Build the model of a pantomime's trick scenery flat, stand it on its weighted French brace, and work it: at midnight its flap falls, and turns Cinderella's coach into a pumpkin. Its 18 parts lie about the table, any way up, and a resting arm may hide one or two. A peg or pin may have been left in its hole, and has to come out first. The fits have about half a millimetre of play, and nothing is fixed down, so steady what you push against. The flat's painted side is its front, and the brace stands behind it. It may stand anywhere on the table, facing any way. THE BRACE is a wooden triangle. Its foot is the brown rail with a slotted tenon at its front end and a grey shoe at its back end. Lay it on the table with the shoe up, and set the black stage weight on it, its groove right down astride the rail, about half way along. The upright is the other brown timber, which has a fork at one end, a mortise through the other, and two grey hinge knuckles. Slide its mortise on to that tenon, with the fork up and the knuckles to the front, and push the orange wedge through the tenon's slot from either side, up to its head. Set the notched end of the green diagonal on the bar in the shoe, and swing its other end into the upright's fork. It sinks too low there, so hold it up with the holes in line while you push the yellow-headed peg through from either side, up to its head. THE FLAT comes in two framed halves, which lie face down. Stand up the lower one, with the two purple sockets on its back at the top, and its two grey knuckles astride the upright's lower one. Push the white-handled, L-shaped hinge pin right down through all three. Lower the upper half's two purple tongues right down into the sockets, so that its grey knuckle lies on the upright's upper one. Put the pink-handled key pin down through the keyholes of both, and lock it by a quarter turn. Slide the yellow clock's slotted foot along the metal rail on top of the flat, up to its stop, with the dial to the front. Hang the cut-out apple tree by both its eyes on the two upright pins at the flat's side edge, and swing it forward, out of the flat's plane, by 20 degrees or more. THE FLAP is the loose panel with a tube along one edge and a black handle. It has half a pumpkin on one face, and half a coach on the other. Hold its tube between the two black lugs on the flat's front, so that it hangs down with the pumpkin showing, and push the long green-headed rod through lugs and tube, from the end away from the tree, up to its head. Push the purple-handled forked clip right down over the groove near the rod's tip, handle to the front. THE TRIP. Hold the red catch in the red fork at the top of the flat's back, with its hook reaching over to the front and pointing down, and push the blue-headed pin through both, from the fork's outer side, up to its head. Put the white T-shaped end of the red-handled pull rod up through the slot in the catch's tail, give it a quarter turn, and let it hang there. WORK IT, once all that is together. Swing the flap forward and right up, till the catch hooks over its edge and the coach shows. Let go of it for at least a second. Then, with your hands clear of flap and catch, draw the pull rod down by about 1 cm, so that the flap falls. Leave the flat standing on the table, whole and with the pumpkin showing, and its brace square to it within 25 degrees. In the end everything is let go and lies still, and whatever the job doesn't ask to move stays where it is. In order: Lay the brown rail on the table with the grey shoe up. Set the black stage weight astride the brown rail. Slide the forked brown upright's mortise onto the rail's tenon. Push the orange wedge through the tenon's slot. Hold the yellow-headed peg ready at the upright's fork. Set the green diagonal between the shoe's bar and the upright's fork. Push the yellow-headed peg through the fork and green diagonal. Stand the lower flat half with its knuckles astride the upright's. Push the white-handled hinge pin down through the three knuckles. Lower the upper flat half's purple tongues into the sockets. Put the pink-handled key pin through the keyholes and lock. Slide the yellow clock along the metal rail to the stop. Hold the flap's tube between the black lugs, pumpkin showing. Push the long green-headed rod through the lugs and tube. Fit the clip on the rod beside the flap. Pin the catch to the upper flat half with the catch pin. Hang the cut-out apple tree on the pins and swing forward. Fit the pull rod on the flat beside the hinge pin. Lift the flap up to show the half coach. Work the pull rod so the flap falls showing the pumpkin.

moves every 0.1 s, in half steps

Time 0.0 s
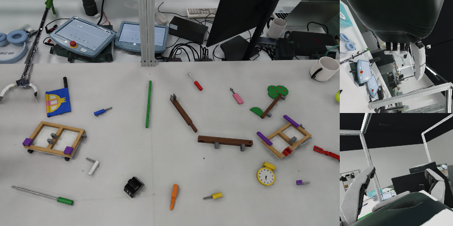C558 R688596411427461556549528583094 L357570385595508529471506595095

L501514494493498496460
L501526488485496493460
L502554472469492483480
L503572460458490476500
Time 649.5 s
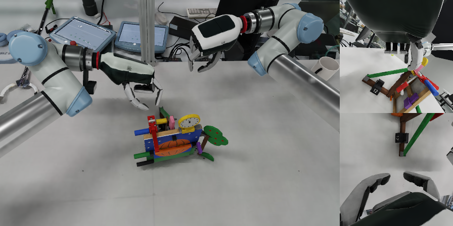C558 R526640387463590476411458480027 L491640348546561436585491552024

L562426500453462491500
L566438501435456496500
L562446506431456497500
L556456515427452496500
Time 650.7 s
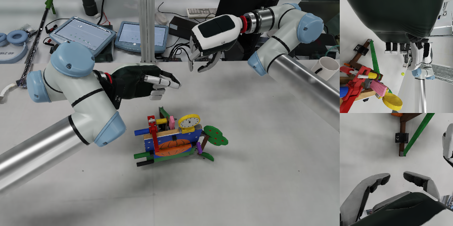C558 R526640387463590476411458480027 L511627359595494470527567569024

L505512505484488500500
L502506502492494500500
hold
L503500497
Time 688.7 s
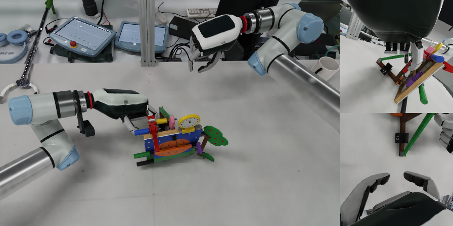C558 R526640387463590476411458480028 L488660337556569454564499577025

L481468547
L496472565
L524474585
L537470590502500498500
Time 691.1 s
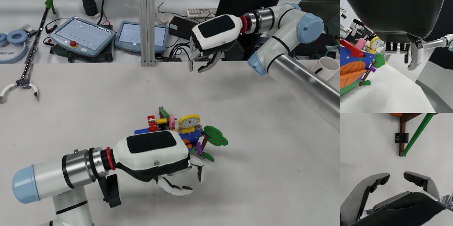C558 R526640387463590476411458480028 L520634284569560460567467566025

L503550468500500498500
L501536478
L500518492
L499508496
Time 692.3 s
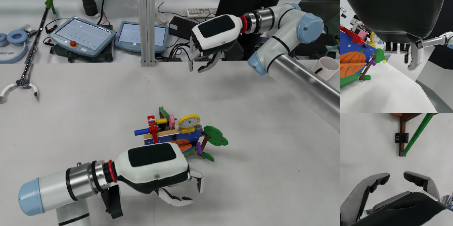C558 R526640387463590476411458480028 L521640281570560460567466566025

hold
hold
hold
hold
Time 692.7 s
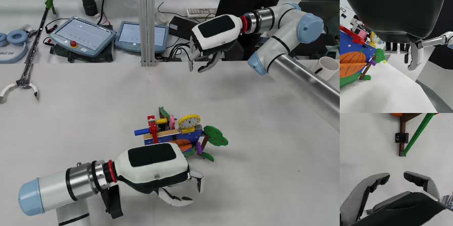C558 R526640387463590476411458480028 L521640281570560460567466566025

done
